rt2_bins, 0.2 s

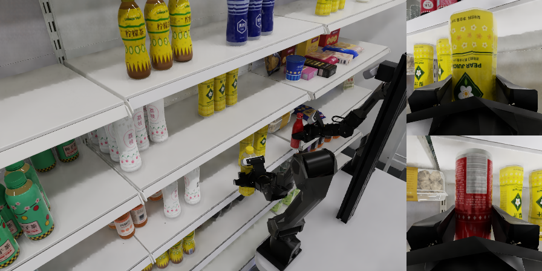R 286 -220 117, 86 24 -44, -26 96 0, 48. L 255 175 127, 81 -38 -45, 44 90 2, 56. Camera -262 885 928, 60 -55 -58, -68 -74 0

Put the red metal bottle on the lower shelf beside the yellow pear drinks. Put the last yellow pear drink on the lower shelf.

0 155 135 125 129 123 128 165 161 120 127 126 122 133 139
